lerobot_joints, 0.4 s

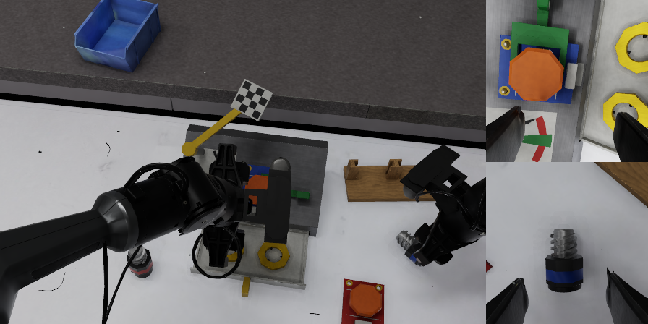R joints -1 114 -82 14 53 -56, 418 -254 70, 17 20 -97, 77 -63 0, 56. L joints -40 113 -80 16 34 34, 396 29 105, 49 -16 -86, -87 -8 -48, 64. Camera 18 -46 758, 57 10 -81, 18 -98 0
{"right_j1.pos": -0.6, "right_j2.pos": 114.1, "right_j3.pos": -82.1, "right_j4.pos": 14.2, "right_j5.pos": 53.4, "right_j6.pos": -55.8, "right_grip.pos": 56, "left_j1.pos": -40.2, "left_j2.pos": 112.6, "left_j3.pos": -80.1, "left_j4.pos": 15.6, "left_j5.pos": 34.2, "left_j6.pos": 33.9, "left_grip.pos": 64}

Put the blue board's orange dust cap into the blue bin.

{"right_j1.pos": -0.6, "right_j2.pos": 114.1, "right_j3.pos": -82.1, "right_j4.pos": 14.2, "right_j5.pos": 53.4, "right_j6.pos": -55.8, "right_grip.pos": 56, "left_j1.pos": -40.3, "left_j2.pos": 113.9, "left_j3.pos": -83.1, "left_j4.pos": 20.0, "left_j5.pos": 30.9, "left_j6.pos": 34.4, "left_grip.pos": 64}
